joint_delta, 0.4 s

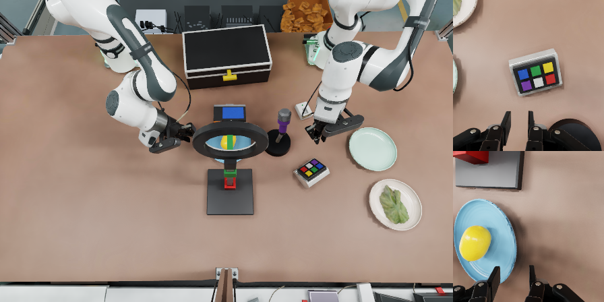R joints 36 21 -2 -124 57 147 -20, 468 -135 99, -4 50 -87, 10 -86 -50, 40. L joints -2 1 -20 -140 30 151 -63, 507 360 166, 29 13 -95, 29 -96 -4, 25. Camera 820 19 943, -33 -1 -94, 0 100 -1

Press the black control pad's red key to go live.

R501496496508489489518499 L481608514567686500236475
